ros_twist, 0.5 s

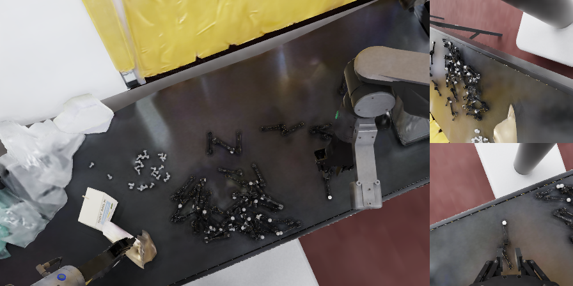R 259 -246 66, -26 10 -96, 36 93 0, 18. L 268 169 53, 22 -63 -74, -25 70 -67, 13. Camera 170 34 965, 24 -10 -97, -37 -93 0

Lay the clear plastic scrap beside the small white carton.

right_twist: {linear: {x: -0.001, y: -0.002, z: -0.003}, angular: {x: 0.00, y: 0.00, z: 0.03}}
right_gripper: {position: 0.018}
left_twist: {linear: {x: 0.000, y: 0.000, z: 0.000}, angular: {x: 0.00, y: 0.00, z: 0.00}}
left_gripper: {position: 0.000}
